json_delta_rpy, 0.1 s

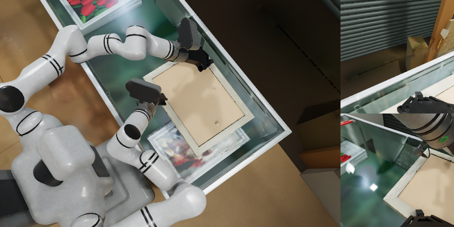R 375 91 40, 52 40 -76, 62 -79 0, 0. L 599 82 43, 68 -32 -66, -42 -91 0, 0. Camera 254 -167 919, 12 19 -97, 83 -55 0

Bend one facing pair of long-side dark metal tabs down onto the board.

{"right": {"position": {"x": -0.4, "y": 0.2, "z": -2.0}}, "left": {"position": {"x": -0.4, "y": 0.4, "z": -2.3}}}
